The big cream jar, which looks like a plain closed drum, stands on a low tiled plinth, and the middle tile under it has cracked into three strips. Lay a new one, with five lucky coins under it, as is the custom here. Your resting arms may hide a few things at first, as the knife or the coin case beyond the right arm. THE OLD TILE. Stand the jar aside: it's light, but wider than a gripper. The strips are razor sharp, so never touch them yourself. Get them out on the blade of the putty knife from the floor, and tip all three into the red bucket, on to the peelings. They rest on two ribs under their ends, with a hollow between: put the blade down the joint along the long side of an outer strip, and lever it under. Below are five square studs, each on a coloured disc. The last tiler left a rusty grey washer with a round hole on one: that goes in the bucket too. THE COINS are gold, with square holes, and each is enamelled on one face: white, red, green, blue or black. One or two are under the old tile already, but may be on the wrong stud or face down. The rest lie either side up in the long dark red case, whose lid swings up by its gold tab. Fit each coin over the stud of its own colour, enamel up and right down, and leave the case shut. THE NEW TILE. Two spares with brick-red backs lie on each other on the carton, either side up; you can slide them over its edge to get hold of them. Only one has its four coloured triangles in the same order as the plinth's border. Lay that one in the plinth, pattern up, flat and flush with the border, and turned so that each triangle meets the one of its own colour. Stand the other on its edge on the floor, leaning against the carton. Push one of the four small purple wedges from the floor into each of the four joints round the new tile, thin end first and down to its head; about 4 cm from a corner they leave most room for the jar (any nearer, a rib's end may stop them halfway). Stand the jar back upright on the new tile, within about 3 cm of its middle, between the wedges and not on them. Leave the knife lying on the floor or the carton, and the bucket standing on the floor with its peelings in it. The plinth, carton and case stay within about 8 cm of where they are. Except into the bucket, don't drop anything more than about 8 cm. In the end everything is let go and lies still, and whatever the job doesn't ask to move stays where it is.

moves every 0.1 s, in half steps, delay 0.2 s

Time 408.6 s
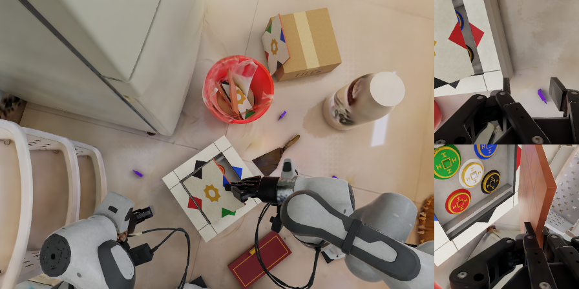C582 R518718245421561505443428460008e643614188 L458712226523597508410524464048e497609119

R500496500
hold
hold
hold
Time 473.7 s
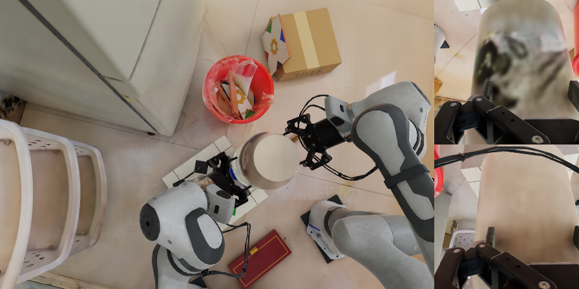C582 R557699269438573470544500410087e618616175 L529700255562573530456500590085e494608126

R405484445498496506500 L454480465503498497500
R407484447498496506500 L455480466
R406486444496496505500e520500498 L455482463504498495500
R405484445495494506500e518494510 L454480465502498494500
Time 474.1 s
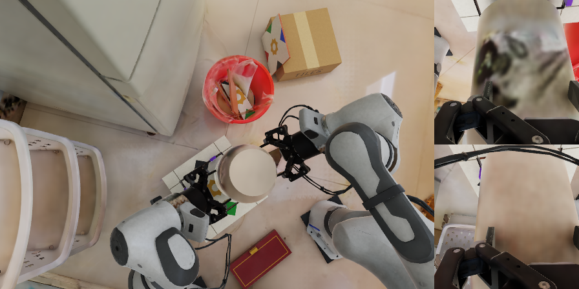C582 R542699260439573469546501411087e620618172 L514700246561573532453500588085e495610115

R405482445495494506500 L454480465502498494500
R428492459495496506500 L475490480
R449504471496496505500 L496502492
R470500483496498505500 L517500504
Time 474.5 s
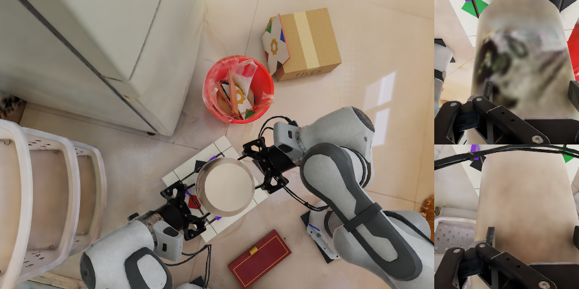C582 R528699252440573467548501412087e622618172 L500700237560572534451500587085e497613108

R473488486496498505500 L521488509
R477478487496498505500 L522482511
R477480487495498506500 L524482509
R477480487495498506500 L524484509
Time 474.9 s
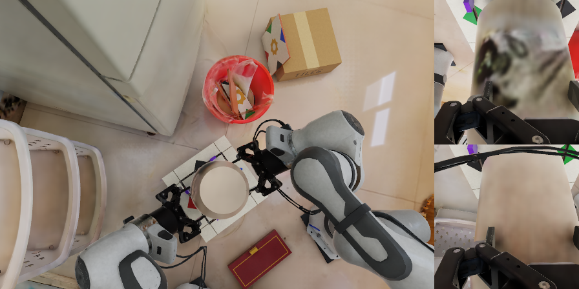C582 R526702251440573467549500413087e621617173 L498702236560572534450500587085e497613108

R477480487495498506500 L524484509
R477480487496498505500 L524484509
R477480487496498505500 L524484509
R477480487496498505500 L524484509
R477480487496498505500 L524484509
R477480487496498505500 L524484509
R477480487496498505500 L524484509
R477482487496498505500 L524484509
R477488484496498505500 L525490508
R477494484496498505500 L525498508
R479504485498498506500 L525506508
R477508487496498507500 L524510509
R476508485496498507500 L522510511
R475508487496498505500 L522510511
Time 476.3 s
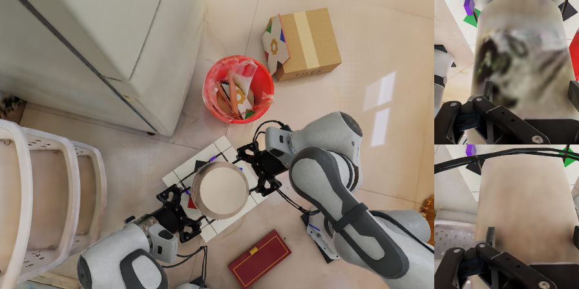C582 R526705250440573467549500413087e621617173 L498705235560572534451500587085e496612109

R476504488496498505500 L521506509
R479500488495498506500 L519504508
R479496491496498507500 L516500508
R481496492498498506500 L515498507
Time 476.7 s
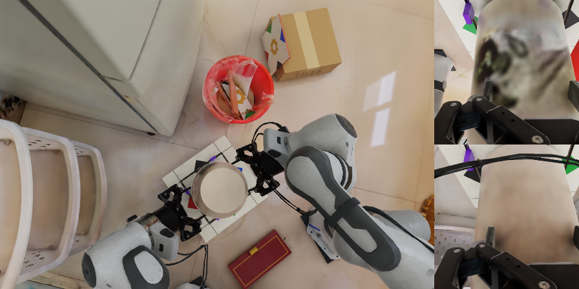C582 R526710250440572466549500413087e620616176 L498710235560572534451501587085e495611111

R481496492 L515498507
R484500492 L516500508
R487502494 L515500507
R491502495 L513500506
